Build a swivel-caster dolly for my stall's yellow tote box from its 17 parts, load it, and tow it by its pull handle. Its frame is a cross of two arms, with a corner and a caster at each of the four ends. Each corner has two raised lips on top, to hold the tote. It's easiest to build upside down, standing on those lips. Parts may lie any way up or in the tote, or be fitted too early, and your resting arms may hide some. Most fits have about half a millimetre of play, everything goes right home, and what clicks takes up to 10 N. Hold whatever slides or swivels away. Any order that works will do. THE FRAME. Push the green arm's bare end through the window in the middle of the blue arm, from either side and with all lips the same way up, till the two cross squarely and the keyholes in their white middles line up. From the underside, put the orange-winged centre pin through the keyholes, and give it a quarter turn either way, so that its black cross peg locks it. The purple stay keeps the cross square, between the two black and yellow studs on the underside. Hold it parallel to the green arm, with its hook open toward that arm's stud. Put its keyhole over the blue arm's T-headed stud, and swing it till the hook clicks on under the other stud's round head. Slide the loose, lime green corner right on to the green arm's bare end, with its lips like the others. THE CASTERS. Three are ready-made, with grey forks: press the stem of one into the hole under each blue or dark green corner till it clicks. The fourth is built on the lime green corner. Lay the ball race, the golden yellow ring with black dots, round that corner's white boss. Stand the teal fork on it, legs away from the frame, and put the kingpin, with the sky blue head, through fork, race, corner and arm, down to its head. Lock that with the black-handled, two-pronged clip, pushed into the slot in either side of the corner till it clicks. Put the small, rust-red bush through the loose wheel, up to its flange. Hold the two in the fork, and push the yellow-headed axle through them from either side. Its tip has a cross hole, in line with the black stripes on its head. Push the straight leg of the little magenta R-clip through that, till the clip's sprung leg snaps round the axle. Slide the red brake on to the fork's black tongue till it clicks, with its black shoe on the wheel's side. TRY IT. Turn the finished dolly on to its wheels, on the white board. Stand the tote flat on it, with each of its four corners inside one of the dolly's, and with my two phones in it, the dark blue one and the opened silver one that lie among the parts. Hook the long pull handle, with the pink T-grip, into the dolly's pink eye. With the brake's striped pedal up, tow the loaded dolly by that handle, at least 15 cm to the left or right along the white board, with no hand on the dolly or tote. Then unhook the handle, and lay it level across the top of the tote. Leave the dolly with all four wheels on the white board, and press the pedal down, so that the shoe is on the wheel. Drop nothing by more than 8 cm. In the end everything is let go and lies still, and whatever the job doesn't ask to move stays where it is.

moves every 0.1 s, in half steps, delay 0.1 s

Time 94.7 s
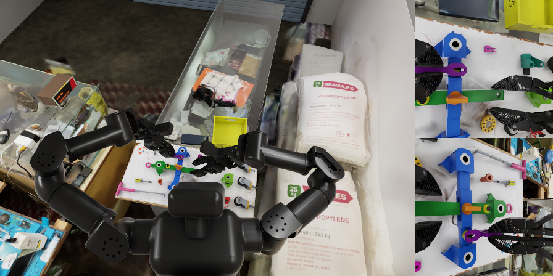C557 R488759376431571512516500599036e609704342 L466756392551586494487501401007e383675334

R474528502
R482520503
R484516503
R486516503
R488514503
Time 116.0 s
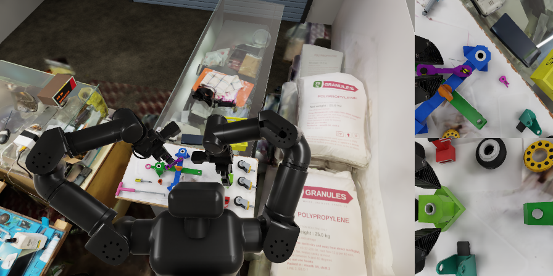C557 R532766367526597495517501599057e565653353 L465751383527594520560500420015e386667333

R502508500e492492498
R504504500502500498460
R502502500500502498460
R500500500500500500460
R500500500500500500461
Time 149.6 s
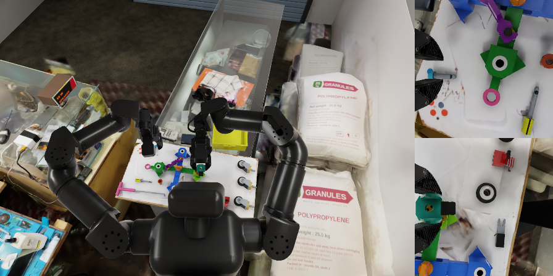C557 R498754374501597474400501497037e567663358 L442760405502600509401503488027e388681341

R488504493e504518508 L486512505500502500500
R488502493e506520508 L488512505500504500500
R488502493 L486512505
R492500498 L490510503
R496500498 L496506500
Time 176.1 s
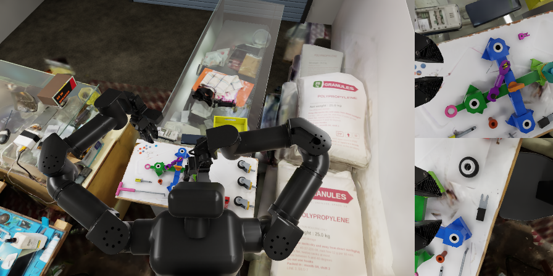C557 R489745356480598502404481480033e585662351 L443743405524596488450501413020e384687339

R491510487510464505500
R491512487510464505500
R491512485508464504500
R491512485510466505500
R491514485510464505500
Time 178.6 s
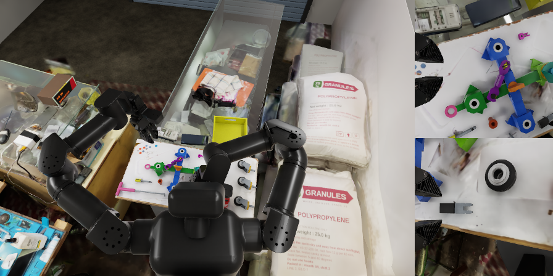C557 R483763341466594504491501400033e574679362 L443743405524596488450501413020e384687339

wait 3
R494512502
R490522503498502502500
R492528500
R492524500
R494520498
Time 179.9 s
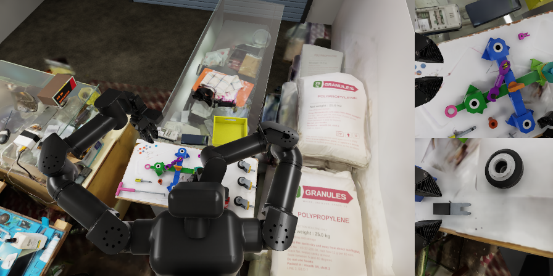C557 R479770342465594504491500400033e571684364 L443743405524596488450501413020e384687339

R500508500500500500467
R500504500500500500467
R500502500500500500477
R500502500500500500483
R500502500500500500483
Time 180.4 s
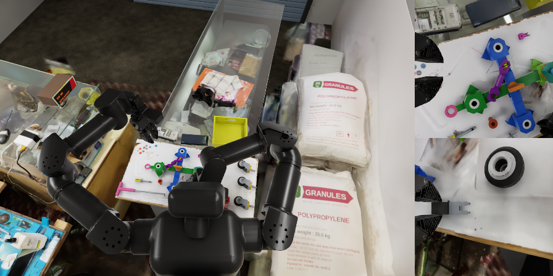C557 R479771342465594504491501400017e571685364 L443743405524596488450501413020e384687339

R500502500500500498483
hold
hold
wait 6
R502472500 L502500498
R502442500 L504500496500498498500
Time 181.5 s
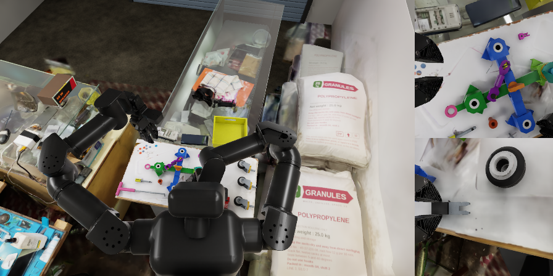C557 R480770341467594503491500400017e570683364 L443743405524596488450501413020e384687339

R494446506 L504500494
R493444510502502504490 L506502492498498498500
R500432506498504502490 L511502491498498496500
R495420512502506502490 L511504491500498494500
R495446510 L506502494e496488494
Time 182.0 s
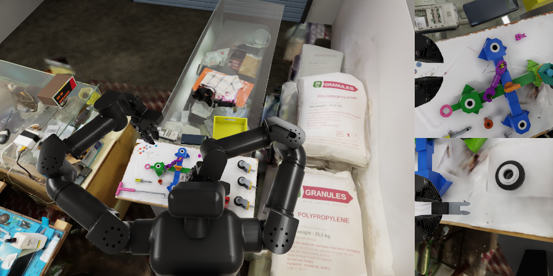C557 R480754341467594502488498401017e572673361 L445744403527596488452503412020e383687338

R503448520500512502490 L511502489498496496500e494488492
R513438525494524502490 L513504485498494494500
R510444531496522502490 L513506485498494494500
R512458531496526500490 L517506479496492492506
R520464533492534500490 L526508473497490488506
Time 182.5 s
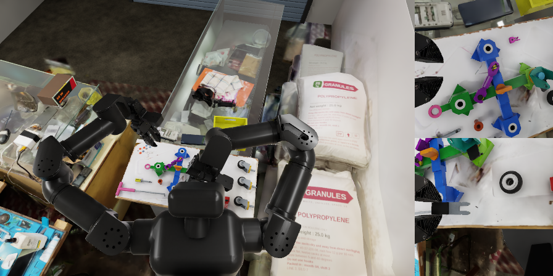C557 R483743346468595503471494404017e577665356 L448745400533594489458504409021e381687335

R522468539492536502490e535492482 L528508470497490486508
R524474541492536500490e533496484 L530508468497490484505
R522478537490536499490 L532510468495488484506
R522480537492538500490 L532510466495488484505
R524482537492538502490 L532510464495488484506
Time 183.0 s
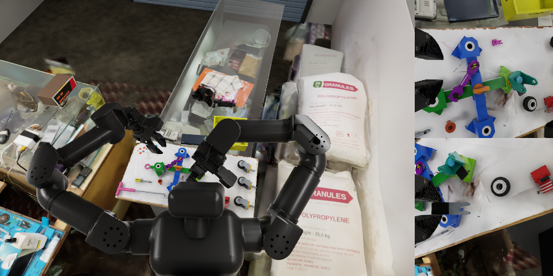C557 R489736355470595505441486420017e585662351 L456747392548587490469506405031e377690329

R524484537492536502490 L530510464493488484505
R524486537492538500490 L530510466493490486500
R524486535492538500490 L530510468495490486500
R524488537492536500490 L530510468495490486500
R524488537492536500490 L526510467493492486500
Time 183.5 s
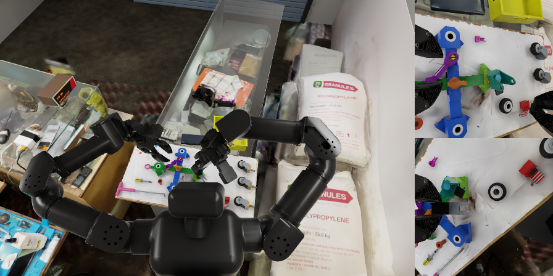C557 R495734363473596506420481443017e591661347 L463749385560579492480505402035e373692324

R522490537492538500490e523512491 L524508471493494488500
R522490537494538500490e523512491 L522506475495494488500
R518492537494536502490 L519504479497494490500
R520494539494536500490 L515504481496496492500
R517498543496538496490 L511504487496498494500
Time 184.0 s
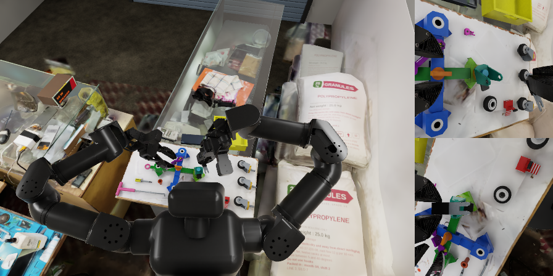C557 R502732374476597508405479478017e594662345 L469751379569572493487502401035e371695320

R515498549498538494490 L509502490
R501510556505532488490 L504500494
R488520563511526483490 L502500496
R488516541509514487490e463498524
R486526533509510488490e466508526
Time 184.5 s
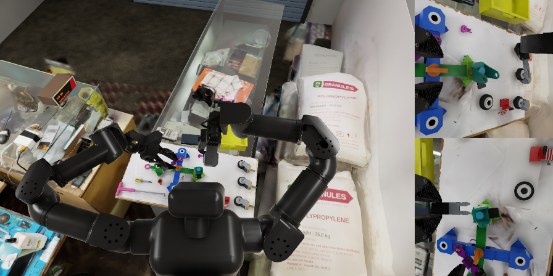C557 R503735387489598516401488503017e589660348 L470751378570571492488501401035e371695319

R480542539511510489490
R478552541511508487490
R486532525506506492490
R491540512502504496490
R493556514504504496490
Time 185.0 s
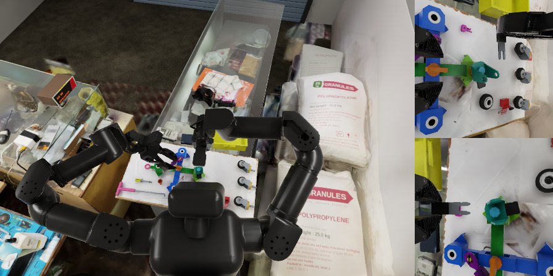C557 R500745395500597524401497510017e579661354 L470751378570571492488501401035e371695319

R495568510502502494490
R494546504
R496538500
R496536504
R498536498e497526512
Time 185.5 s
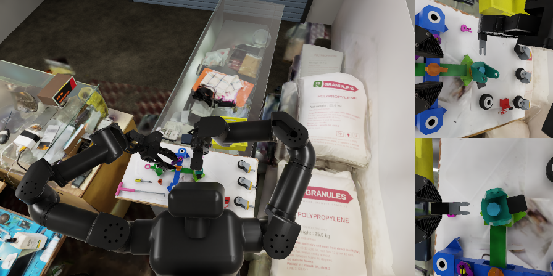C557 R499758398503597526401499512017e575666357 L470751378570571492488501401035e371695319

R496528498e499524510
R494522496
R494514500
R496514500
R496514500
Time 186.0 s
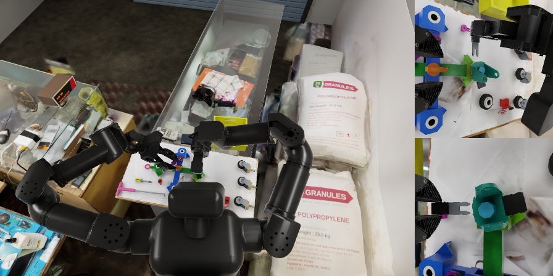C557 R499764398503597525401500512017e575670359 L470751378570571492488501401035e371695319

R496514500
R496514500
R496508500
R496502498
R494498500
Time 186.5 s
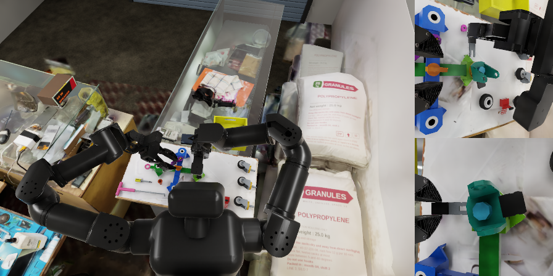C557 R499767398503597525401500512017e574671360 L470751378570571492488501401035e371695319

R494498500
R494498500
R496498500
R496498500
R496498500
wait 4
L520520497
L540540496
L531532490
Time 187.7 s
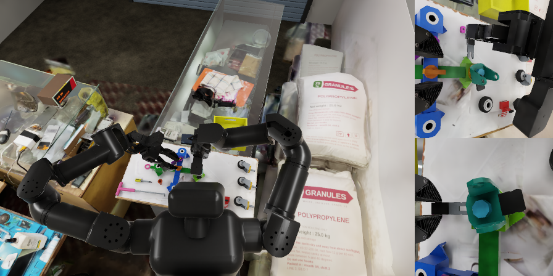C557 R499767398503597525401499512017e574671360 L473754378571570493488502401035e371696320

L525528491
L528530498
L529530492
L516518495
L514516497
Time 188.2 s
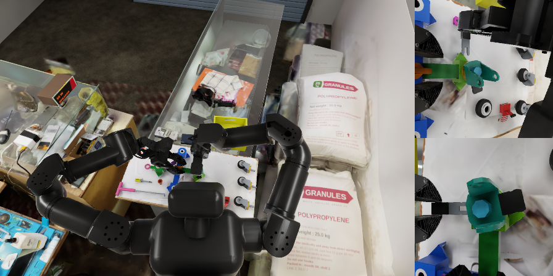C557 R499767398503597525401499512017e574671360 L480761377571570492488502401035e374698326

L514516499
L512516497
L510514499
L510512501
L508512500
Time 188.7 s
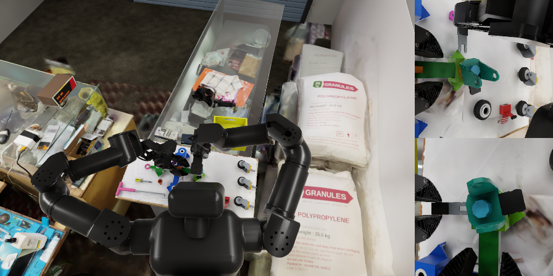C557 R499767398503597525401499512017e574671360 L484764376571570492487502401035e376699328

L508512500
L508512500
L504508502500500500464
L500504502500500500464
L500502502500500500474
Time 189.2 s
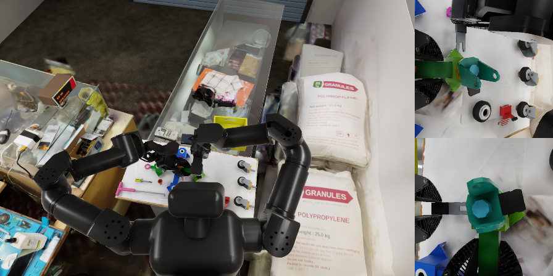C557 R499767398503597525401499512017e574671360 L485766376571570492488501401024e377700330

L500502502500500500476
L500500502500500500476
L500500502500500500476
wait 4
R500500496502502498490
R500498494
R501498490
R500496492502502498490
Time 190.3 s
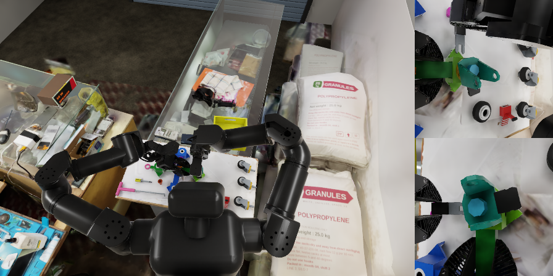C557 R498767397503596526401500513017e573671360 L485766376571570492487501401024e377700330

R501498490
R499498488
R501498488
R501498488
R501500486
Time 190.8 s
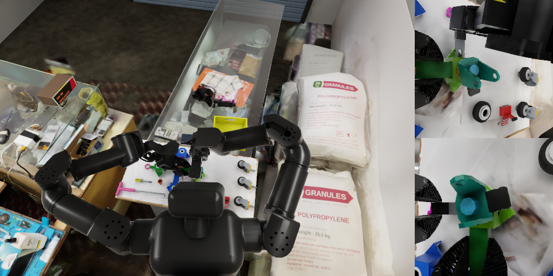C557 R498767394504596527401500514017e573670360 L485766376571570492487501401024e377700330

R499500484
R499500480
R497500478
R497498480
R497498478
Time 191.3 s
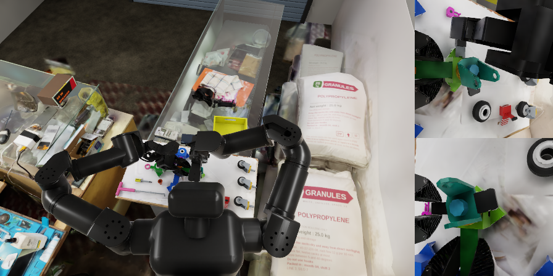C557 R498767390504596527401501514017e573670360 L485766376571570492487501401024e377700330

R497498482
R497498484
R497498486
R497500484
R497498482
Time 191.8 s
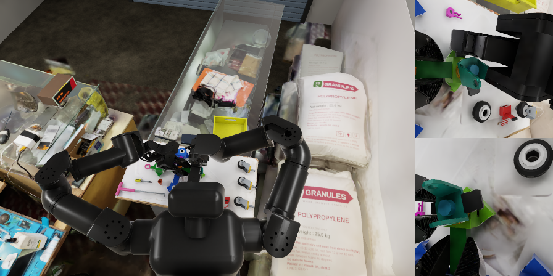C557 R498767387504596527401501514017e573669360 L485766376571570492487501401024e377700330

R497498484
R498498492
R498498492
R498498492
R498500492
R498500492
R498498492
R498498492
R498500492
R498500492500498500514 L498502502500500500514
R498498492500498500509 L498502502500500500512
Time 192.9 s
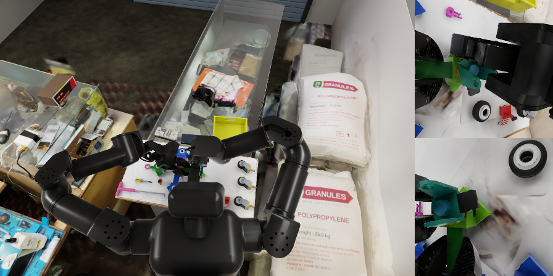C557 R498767386504596528401500514018e573669360 L485766376571570491487501401025e377700330

R498500494500498500507 L500500502502500500510
L502498496
L502498496
L500500496
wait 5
R498470492 L486486501
R497442484 L470470504
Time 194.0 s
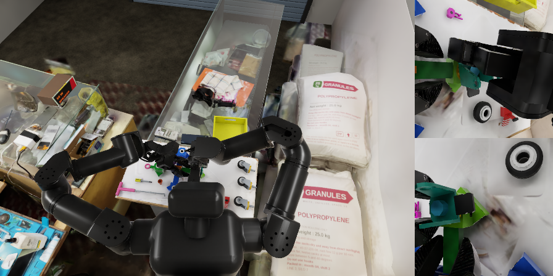C557 R497766385504596528401501513025e573668359 L484766376570570492487501401035e376700329

R495450490 L477474509
R497450490 L475470509
R499436482498502500500 L466460506
R504442494495514510500 L457450511
R518464507491526517500 L455450511
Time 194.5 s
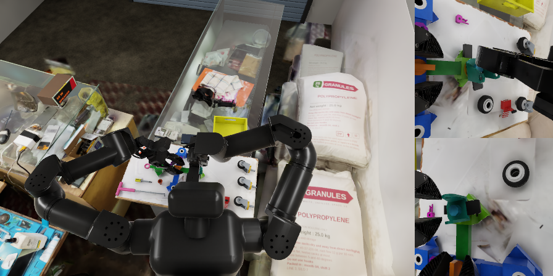C557 R497752381504596526401500516025e576663356 L476759376570571491487501401035e373697324

R527482514487534517500 L458454503505502510500
R525488514487534517500 L460458496511504521500
R523490517487534517500e545532493 L471466486512508527500
R525490518485534517500e543534493 L475476484514510531500
R525494514483534515500 L477484481514512533500
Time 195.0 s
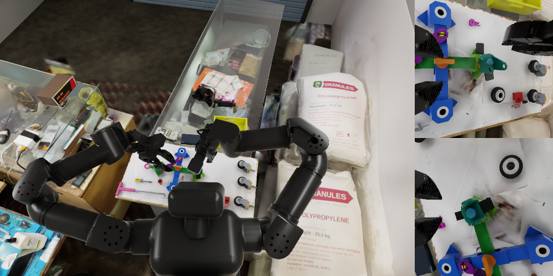C557 R504748384495599514412489547025e588668352 L465750374555583493481504402035e371692320

R525492516485534515500 L477488481512512533500
R525490518485534513500 L477496481510514531500
R527490518483534513500 L477502481510514531500e513488523
R525490518481534513500 L477512479508512531500
R527492518481534511500 L481516479508512531500
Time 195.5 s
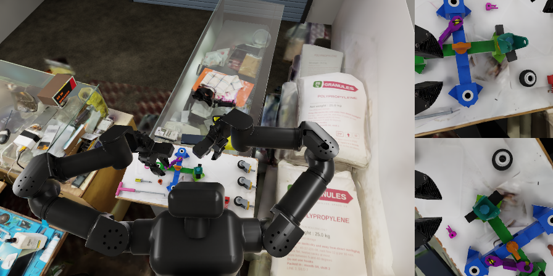C557 R511746388486599502432489573025e596672350 L458750368528596497468506405035e374687324

R525492516483530509500 L481520481506510526500
R521492513486526507500 L485518483503510520500
R515494511488520505500 L487516487501508518500
R510496507494512504500 L492508494501504510500
R508496506494510504500 L494506496502502508500
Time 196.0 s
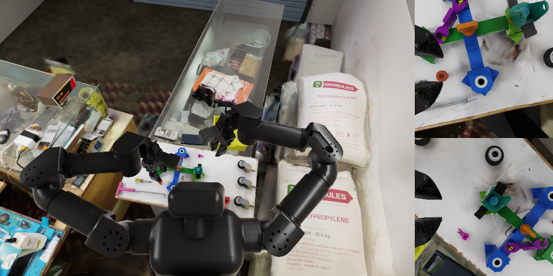C557 R516745391481598495448494585025e598675348 L454754365511599498461502408035e377684329

R508494504492512504500 L492508496503502510500
R512496507492514504500 L492510494501504510500
R512496507492514504500 L492510494501504510500
R512496507492514504500 L492510494501504510500
R506496504494510504500 L496506496502504506500
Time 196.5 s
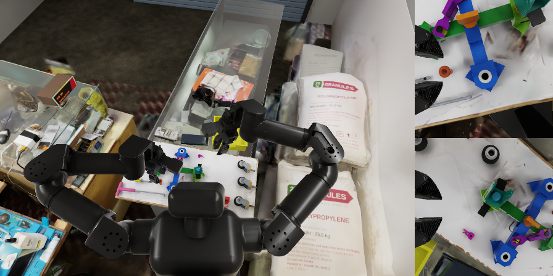C557 R518744392477597491459499591025e599676348 L452757363501600499458500409035e380682332

R502498502e504512502
hold
hold
hold
hold
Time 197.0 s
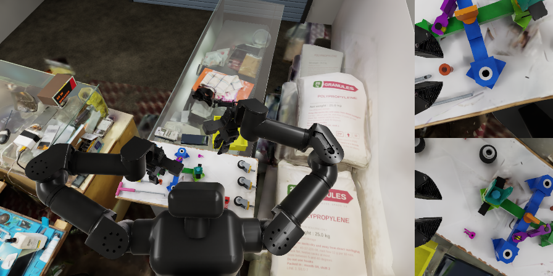C557 R519744392476597490460500592025e600677348 L452757363500600500457500410035e380682333

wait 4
L498514500
L498528500
L498530496
L500524496
L500520496
L500518496
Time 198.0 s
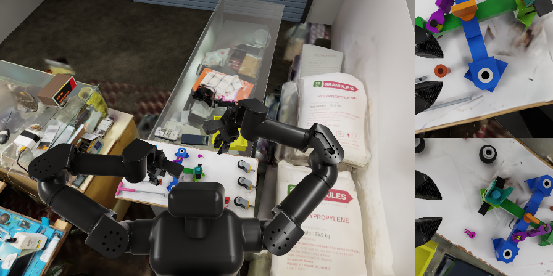C557 R519744392476597489460500592025e600677348 L452762364500600501457501410035e380683334

L500516498
L500516498
L498510498
L498508498
L500508500
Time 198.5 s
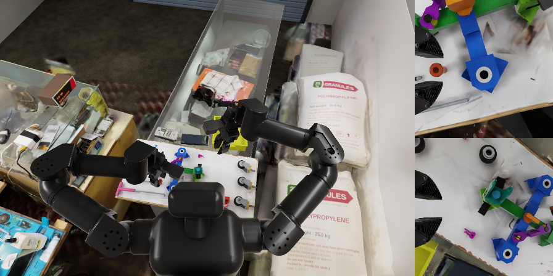C557 R519744392476597489460500592025e600677348 L452765363500600501457501410035e381685334

L500506500500500500465
L500502500500500500465
L500502498498500500475
L500502498498500500479
L500500500500500500479
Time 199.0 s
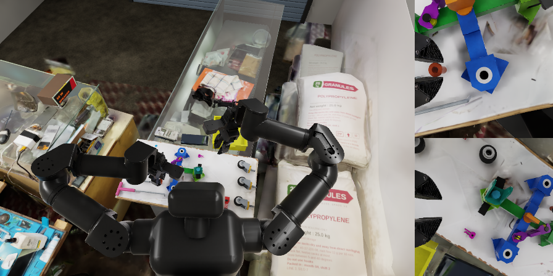C557 R519744392476597489460500592025e600677348 L452766363500600501457501410021e381684334

L500500498500500500479
L500502498
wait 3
L502466498
L504432498500504500490
L530412502504520498490
L550414497502532498490
L560432496504536500490
L562450496504538498490
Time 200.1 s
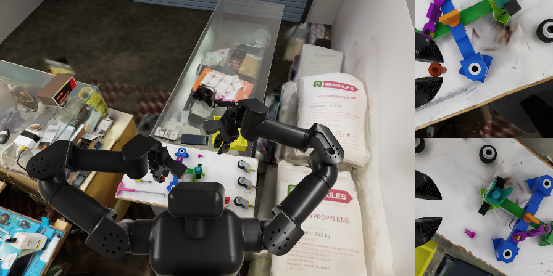C557 R519744392476597489460500592025e600677348 L460749361500600499440499420021e384677336

L561464490500540498490
L561472492502538498490
L561480490502538500490
L561484490500538500490
L561488492500538498490
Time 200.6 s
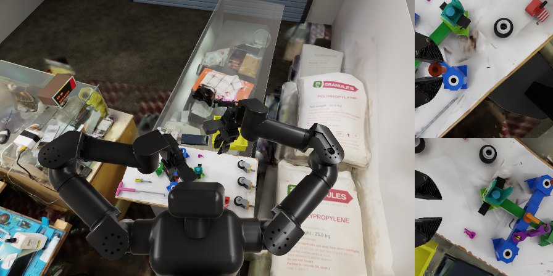C557 R519744392476597489460500592025e600677348 L474743358500600499417500444021e393673343

L561492490500538498490
L561498488502538500490
L561502490502538500490
L561508490500538498490
L561514490500538498490
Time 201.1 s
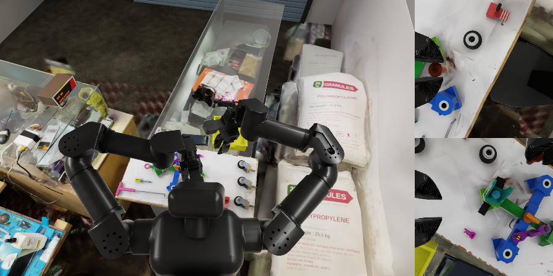C557 R519744392476597489460500592025e600677348 L491743354500600500402500480021e406673352

L561524488500538498490
L555528489500534500490
L534522494500522500490
L522524497500512500490
L518528497500510500490
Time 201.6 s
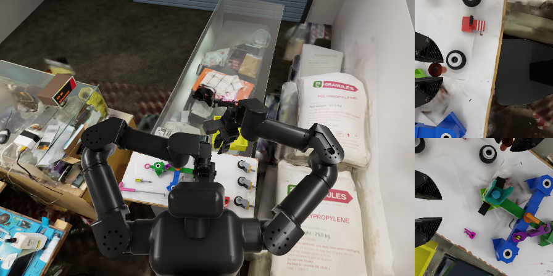C557 R519744392476597489460500592025e600677348 L503749352501600500400501505021e417675358

L514528497500510500490
L510522499500508500490
L508518498
L508514498500504500490
L508512500500506500490
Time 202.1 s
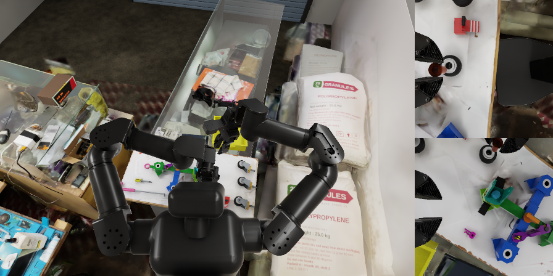C557 R519744392476597489460500592025e600677348 L506754351501600500401501512021e421678360

L508512500
L508512500500504500490
L506510500
L504506500
hold
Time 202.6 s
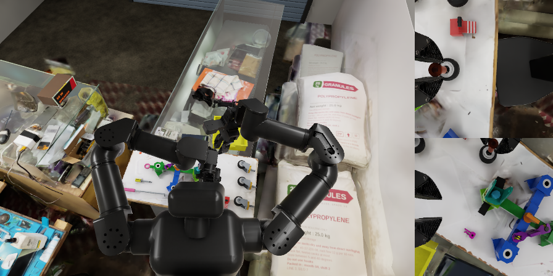C557 R519744392476597490460500592025e600677348 L507757351501600499401501515021e423679361

hold
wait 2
L500502504
L500504504500502498490
L500506502
L498506502502500498490
